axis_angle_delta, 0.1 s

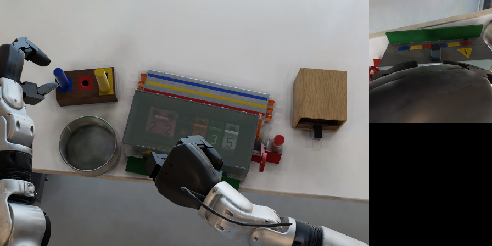R 256 25 121, 35 -5 -94, 24 97 3, 35, tips -30 60 135, -30 99 127, -56 38 53. L 405 273 106, 28 -65 -70, 92 40 -1, 35, tips 30 60 129, 31 103 126, 58 42 50. Camera 44 21 1020, 30 2 -95, 5 -100 0

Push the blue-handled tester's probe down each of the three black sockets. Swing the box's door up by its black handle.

right position: -0.3 0.7 -0.1; rotation: -0.48 -0.71 0.51 2.4; gripper: 4.2; thumb: 0.0 0.0 0.0; index: 0.0 -0.1 0.0
left gripper: 4.2; thumb: 0.0 0.1 0.0; index: 0.0 0.0 0.0
